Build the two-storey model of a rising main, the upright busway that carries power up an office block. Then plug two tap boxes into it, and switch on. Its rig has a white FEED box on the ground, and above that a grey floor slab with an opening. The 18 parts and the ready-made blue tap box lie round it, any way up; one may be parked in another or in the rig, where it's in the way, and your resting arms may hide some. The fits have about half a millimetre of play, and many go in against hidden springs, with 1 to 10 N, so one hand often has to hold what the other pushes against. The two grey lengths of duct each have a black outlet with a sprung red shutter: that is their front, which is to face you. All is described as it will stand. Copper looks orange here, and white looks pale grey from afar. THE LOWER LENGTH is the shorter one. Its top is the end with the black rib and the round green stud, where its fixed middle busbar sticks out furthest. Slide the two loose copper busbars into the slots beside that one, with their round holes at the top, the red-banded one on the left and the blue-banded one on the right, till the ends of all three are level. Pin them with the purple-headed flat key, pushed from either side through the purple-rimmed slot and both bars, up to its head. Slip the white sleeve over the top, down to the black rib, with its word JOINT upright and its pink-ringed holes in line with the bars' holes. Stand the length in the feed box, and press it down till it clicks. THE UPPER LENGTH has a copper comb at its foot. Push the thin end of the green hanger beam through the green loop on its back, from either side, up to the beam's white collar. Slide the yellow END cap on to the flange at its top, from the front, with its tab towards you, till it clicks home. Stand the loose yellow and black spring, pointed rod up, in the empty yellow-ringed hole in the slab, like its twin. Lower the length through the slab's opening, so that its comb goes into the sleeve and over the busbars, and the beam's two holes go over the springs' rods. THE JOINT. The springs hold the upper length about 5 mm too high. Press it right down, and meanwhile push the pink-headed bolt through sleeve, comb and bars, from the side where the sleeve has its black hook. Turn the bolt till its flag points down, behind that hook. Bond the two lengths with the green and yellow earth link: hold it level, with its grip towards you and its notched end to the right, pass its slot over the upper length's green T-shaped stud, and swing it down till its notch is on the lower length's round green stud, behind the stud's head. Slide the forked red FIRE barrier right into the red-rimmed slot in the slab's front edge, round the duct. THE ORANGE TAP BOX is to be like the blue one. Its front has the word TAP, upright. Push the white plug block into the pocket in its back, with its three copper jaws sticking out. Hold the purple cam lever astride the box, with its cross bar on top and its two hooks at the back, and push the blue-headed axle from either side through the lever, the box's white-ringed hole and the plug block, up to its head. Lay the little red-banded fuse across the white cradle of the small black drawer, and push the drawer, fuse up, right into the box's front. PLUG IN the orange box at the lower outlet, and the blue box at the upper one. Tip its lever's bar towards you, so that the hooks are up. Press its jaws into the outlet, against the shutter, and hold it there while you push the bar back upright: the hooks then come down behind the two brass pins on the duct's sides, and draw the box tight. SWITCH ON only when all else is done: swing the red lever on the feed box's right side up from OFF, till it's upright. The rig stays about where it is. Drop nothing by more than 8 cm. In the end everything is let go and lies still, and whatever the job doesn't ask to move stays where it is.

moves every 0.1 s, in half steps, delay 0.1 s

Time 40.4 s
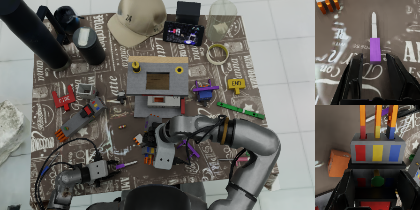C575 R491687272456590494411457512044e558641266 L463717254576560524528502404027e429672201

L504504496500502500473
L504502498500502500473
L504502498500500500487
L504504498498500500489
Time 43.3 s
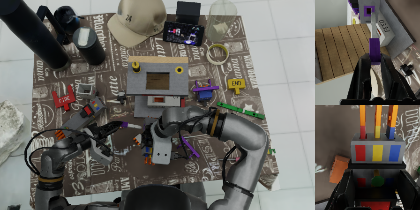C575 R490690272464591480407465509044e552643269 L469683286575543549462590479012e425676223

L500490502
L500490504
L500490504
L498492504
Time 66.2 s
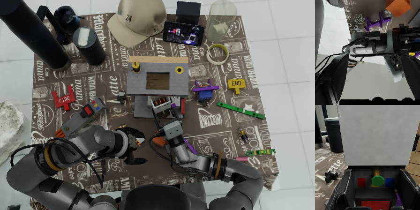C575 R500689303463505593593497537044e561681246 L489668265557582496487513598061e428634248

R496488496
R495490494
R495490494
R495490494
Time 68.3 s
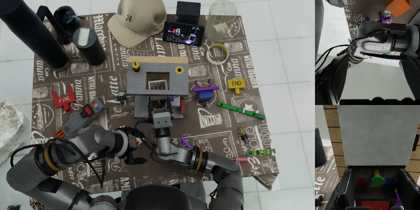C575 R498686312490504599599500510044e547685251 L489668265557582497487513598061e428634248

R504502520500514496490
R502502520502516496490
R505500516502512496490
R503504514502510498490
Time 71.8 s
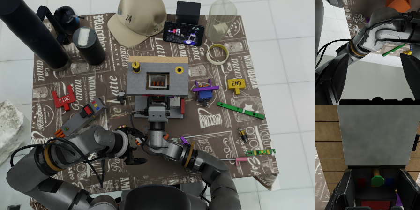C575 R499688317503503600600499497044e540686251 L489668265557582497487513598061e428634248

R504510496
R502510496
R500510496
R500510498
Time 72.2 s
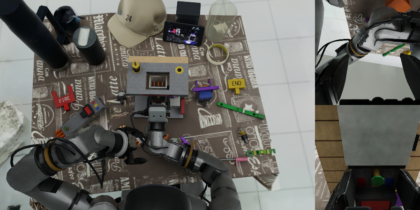C575 R499689316503504600600499497044e540687251 L489668265557582497487513598061e428634248

R502510498
R500514498
R500520500
R500522500
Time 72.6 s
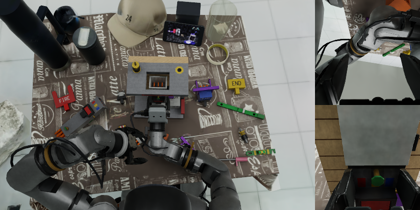C575 R499689316503503600600500497044e540687251 L489668265557582497487513598061e428634248

R500520500
R500500500500500500490
hold
hold
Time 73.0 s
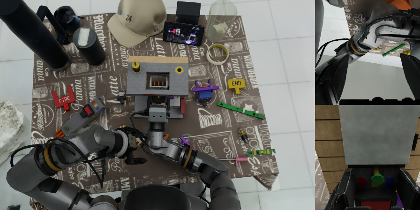C575 R499689317504502600600501496044e539687251 L489668265557582497487513598061e428634248

hold
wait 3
R500498498502500500490
R500492498
R500488496504500498490
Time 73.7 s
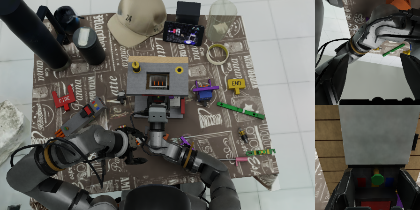C575 R499689317504502600600501496044e539687251 L489668265557582497487513598061e428634248

R500488496
R502490498
R502494500
R502496502
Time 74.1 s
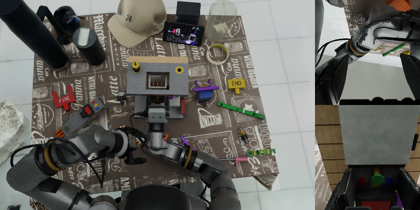C575 R498688316503501600600501497044e540687251 L489668265557582497487513598061e428634248

R502496502
R502496502
R502496502
hold
hold
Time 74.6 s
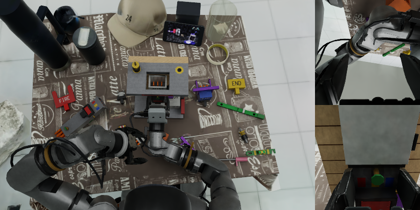C575 R498687316503501600600500497044e540687251 L489668265557582497487513598061e428634248

hold
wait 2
R502504500502500498490
R502506502
R502504502
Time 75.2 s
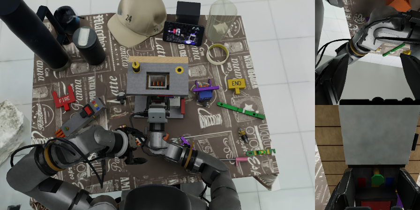C575 R499687316503499600600499497044e540687251 L489668265557582497487513598061e428634248

hold
hold
hold
hold
hold
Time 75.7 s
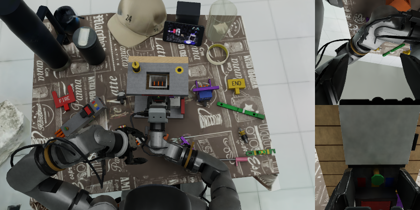C575 R499687317504499600600499496044e540687251 L489668265557582497487513598061e428634248

R500504498500500498490
R500508498
R500508498
R500506500
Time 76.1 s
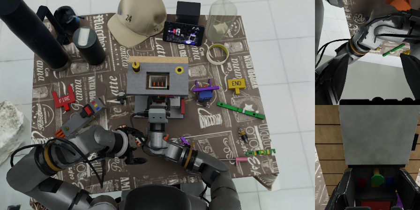C575 R499688316504498600600498496044e540687251 L489668265557582497487513598061e428634248

R498504498
R498504498
R498506498
R498506500
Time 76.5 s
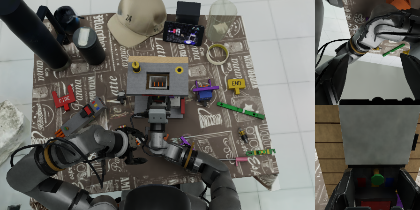C575 R499688316503498600600498497044e540687251 L489668265557582497487513598061e428634248

R498506500
R500506500
R502506500496502500490
R504508498
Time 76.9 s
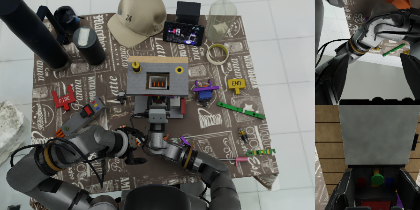C575 R499688316503498600600499497044e540687250 L489668265557582497487513598061e428634248

R502508498
R500510498
R498510498
R498510500
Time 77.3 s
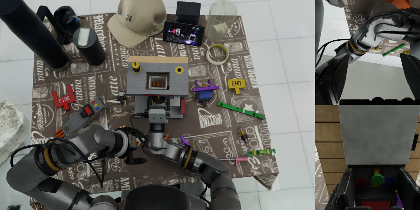C575 R499689316503498600600499497044e540687250 L489668265557582497487513598061e428634248

R500508500
R502506500
R502506500
R500508500500500500490
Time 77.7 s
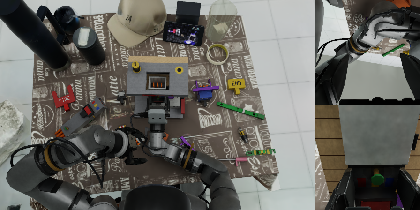C575 R499689316503499600600498497044e539687250 L489668265557582497487513598061e428634248

R500508500
R500508500
R502508500
R502508500
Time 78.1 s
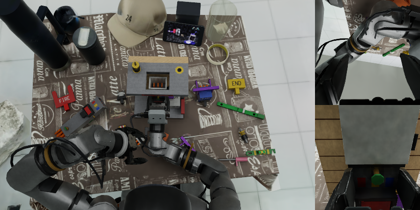C575 R499689316503498600600499496044e539687250 L489668265557582497487513598061e428634248

R502508500
R502508500
R502508500
R502508500
R504520500
R506532499494500495490
R506540499490502495490
R508546499485502491490
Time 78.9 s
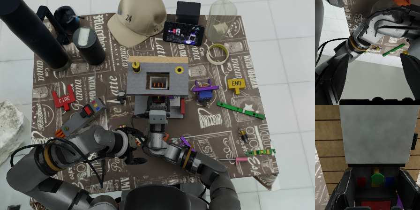C575 R499690316504496600600501496044e539688250 L489668265557582497487513598061e428634248

R508550497483502490490
R510556495479502490490
R510554495479502490490
R508542495485504493490
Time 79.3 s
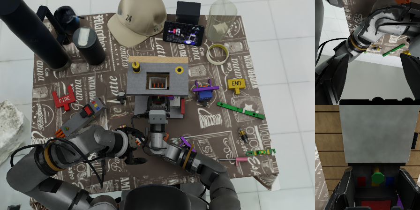C575 R499692317503498600600499497044e539688249 L489668265557582497487513598061e428634248

R504526496490502495490
R502512496496500498490
R498500498500500498490
R496490498504498500490
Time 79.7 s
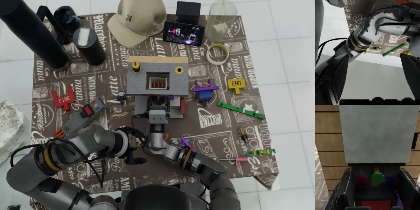C575 R499692316503498600600499497044e539688249 L489668265557582497487513598061e428634248

R498496498502500498490
R498502498500500498490
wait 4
R498502498500498500522
R496502498500498500522
R496502500498498500518
hold
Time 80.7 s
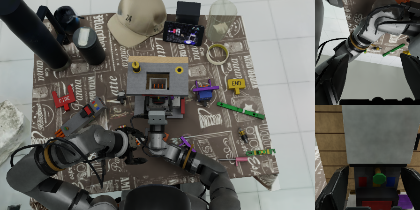C575 R498692316503497600600499497063e539688249 L489668265557582497487513598061e428634248

R500502482
R499502464
R498502452
R498500452502496498500
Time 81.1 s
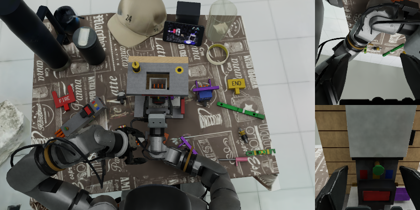C575 R498692313502499600600499498065e540688248 L489668265557582497487513598061e428634248

R499502460500480496500
R503506468501464492500
R506508472497448488500e586484479
R505510468493440485500e594472478
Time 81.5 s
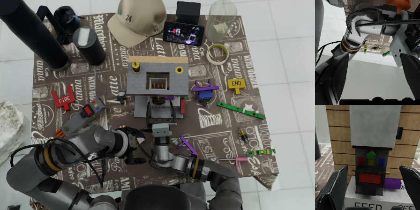C575 R499693306489498599599494511065e549688245 L489668265557582497487513598061e428634248

R517508471490436479500
R524502476488434473500
R532504477483434464500
R536502475480436458500
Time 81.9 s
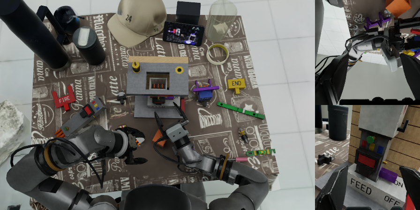C575 R504695302452509587585478549065e566677243 L489668265557582497487513598061e428634248

R550504478474438448500
R562504479469438437500
R582508483462446426500
R594508486457454420500
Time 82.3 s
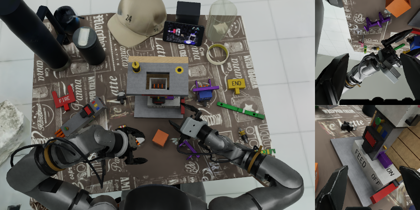C575 R513696298431543558546463581065e577657243 L489668265557582497487513598061e428634248

R611508488449470417500
R629510491445484413500e488460521
R646514489439510414500e483476531
R655510493441530417500
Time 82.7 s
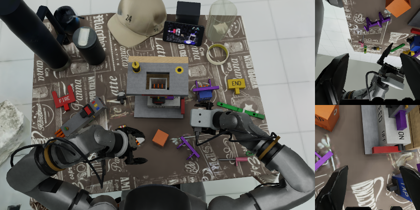C575 R527697295449581527510474596065e577645245 L489668265557582497487513598061e428634248

R649506491444554427500
R648518483445574435500
R633524475455590446500
R619526470462598451500
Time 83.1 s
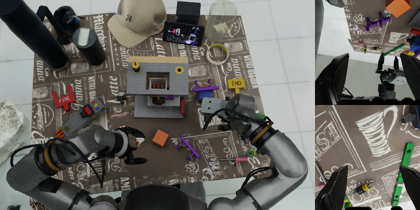C575 R553700292499600497531504595065e571643254 L489668265557582497487513598061e428634248

R599526466470602457500
R585526467477604462500
R565522472485594469500
R549520472488584473500
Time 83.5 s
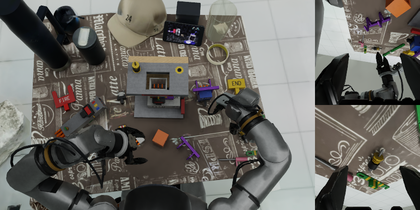C575 R568706286516595472577506563065e565647261 L489668265557582497487513598061e428634248

R530510483495552486500
R519500492499528494500
R512496497502512498500
R510496499502510498500
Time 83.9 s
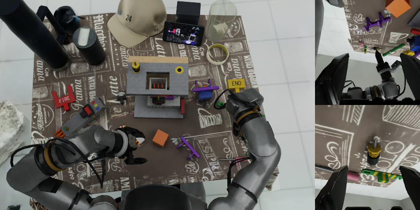C575 R572709283517592464591500541065e562650264 L489668265557582497487513598061e428634248

R504496500502508500500
R504496500502508500500
R504496502
R502496502
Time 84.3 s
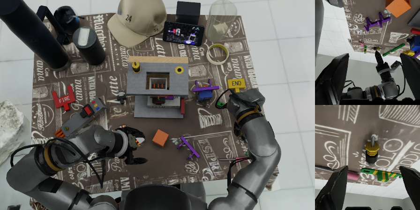C575 R573709283516592464592499539065e562650264 L489668265557582497487513598061e428634248

hold
hold
hold
hold
R503516494500500500469
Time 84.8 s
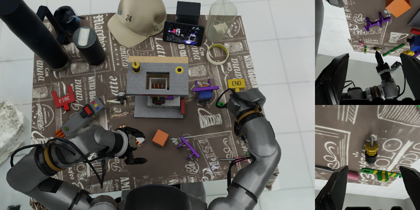C575 R573708283516592464592499538065e562651263 L489668265557582497487513598061e428634248

R505528488500500502469
R503534486500500502482
R499522494
R498518496
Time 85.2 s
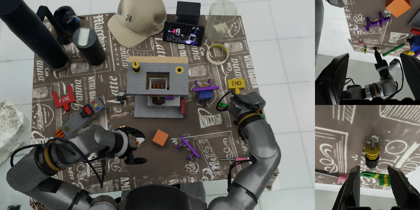C575 R574712281515592463593500537034e563653262 L489668265557582497487513598061e428634248

R499518494
R497520492
R497518494
R496518496
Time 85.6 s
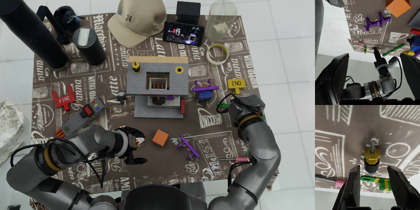C575 R575715280515592464593500537034e563655262 L489668265557582497487513598061e428634248

R496518496
R496516496
R498510496
R496506498
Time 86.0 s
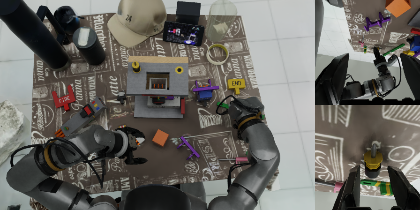C575 R575717280515592464593500537034e564656261 L489668265557582497487513598061e428634248

R496506500500498502466
R496506498500498502466
R496506498500498502482
R496504498500498502483e498494502
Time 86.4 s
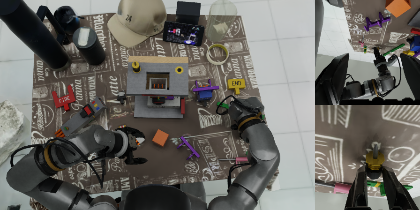C575 R575717280515592464593499537019e564656261 L489668265557582497487513598061e428634248

R498504498500500502483e498494502
R498504496
R498504498
R498504498
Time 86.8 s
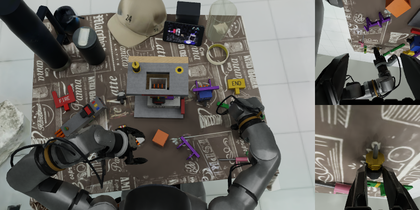C575 R575717280515592465593499537019e564655261 L489668265557582497487513598061e428634248

R498504498
R498504498
R498504498
R498504498
R498504498
R498504498
R498482498 L504488522509494493500
R498462498500496502490 L508476547519486486500
R496444500503490506490 L509458579530478477500
R492440499507484513490 L510448597532474473500
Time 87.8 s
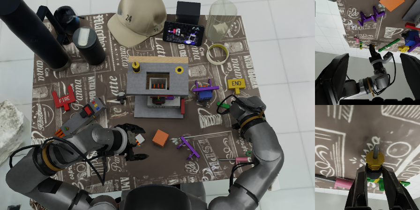C575 R575713280514593466592500539019e566652260 L490666269561579504483508598061e428634247

R479420506514472523490 L506436613537468471500
R467400513521464530490 L504428621539464471500
R452386524527460536490 L498424620537462471500
R443386527531460539490 L494424620535460471500
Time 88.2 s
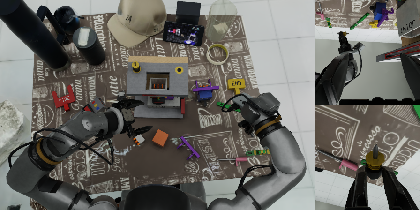C575 R572697283505598479585507553019e571640254 L491656288570564532464493593061e428635248

R439386537535464539490 L489432603533462471500
R436386543539466540490 L484438589530462473500
R427386554545470542490 L490458551519476484500
R425386558546474544490 L498474520511490491500e503510508
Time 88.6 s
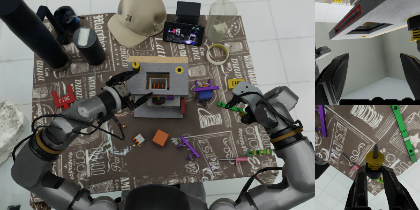C575 R561676289484599499569512572019e573631248 L489646306567546558442484580061e429637250

R416388561546478548490e488476501 L502488502e501508506
R412388565548480550490e485478509 L502488498
R406398568545482554490 L502488498
R404406570543484558490 L502492500
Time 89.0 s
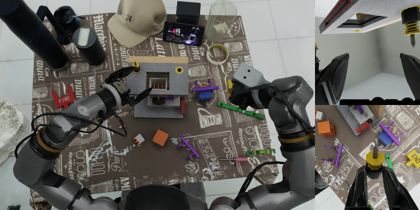C575 R548658300457588521556508583019e571628248 L489645308567543561439485578061e429638251

R391410573545484562490 L502494498
R385418572545484564490 L500496500
R382446566539484562490
R378468562537484557490
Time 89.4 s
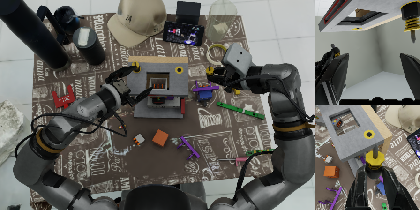C575 R529647313429563533545505589019e568631254 L489644307567542561439484578061e429638251

R404498538526486542490
R432512518522488528490
R461504507515492515490
R470494501511492511490
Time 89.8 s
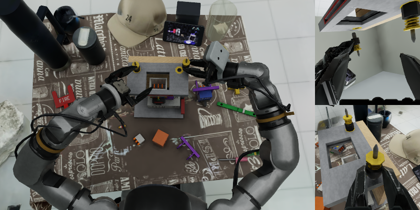C575 R515652319416543533538502592019e566639259 L489644307567542561439484578061e429638251

R484482501507498509490
R490484501503500508490
R492482499503500506490
R494480499503500506490
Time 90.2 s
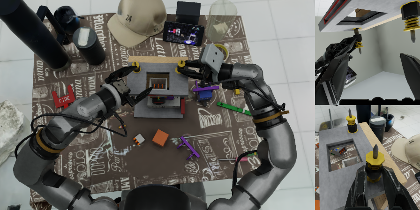C575 R513653319415541533536501593019e566641260 L489644307567542561439484578061e429638251

R494482499503500506490
R494482499503500506490
R496484500
R498490500
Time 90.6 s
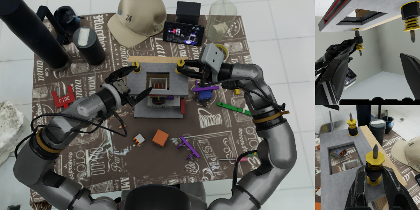C575 R512651319414539533536500593019e566641260 L489644307567542561439484578061e429638251

R500494500
R500496500
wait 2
R498504500
R500510502
R500514502498500498490
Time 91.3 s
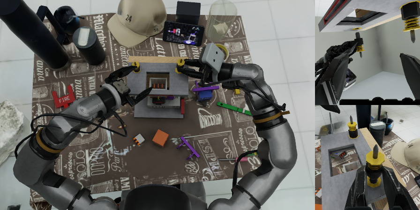C575 R512651319414538533536500593019e566641260 L489644307567542561439484578061e429638251

R502518502
R502518500
R500518500
R500518500
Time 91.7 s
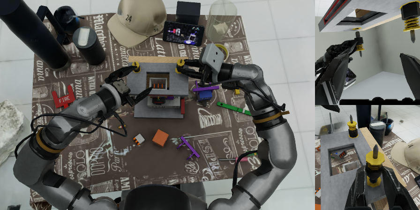C575 R512651319413538533536500593019e566641260 L489644307567542561439484578061e429638251

R500516500
R500516500
R500516502
R502516502
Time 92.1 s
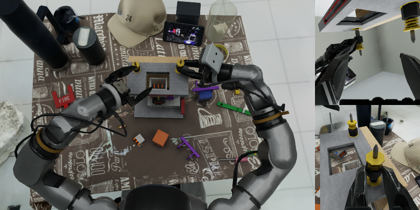C575 R512652319414538533536500593019e566641260 L489644307567542561439484578061e429638251

R502518502
R502518500
R502518498
R502518498
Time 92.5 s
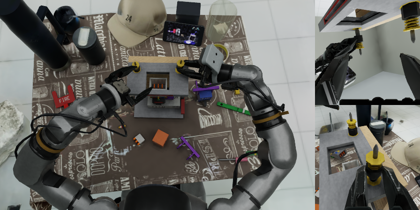C575 R512652320413537533536500593019e566642260 L489644307567542561439484578061e429638251

R502516498
R502514500496502496490
R502514502
R502520502
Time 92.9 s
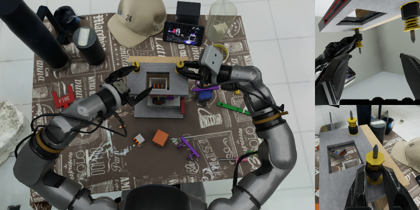C575 R512653319414538533536500593019e567642259 L489644307567542561439484578061e429638251

R502524502498500498490
R500524500
R500520500
R500516500
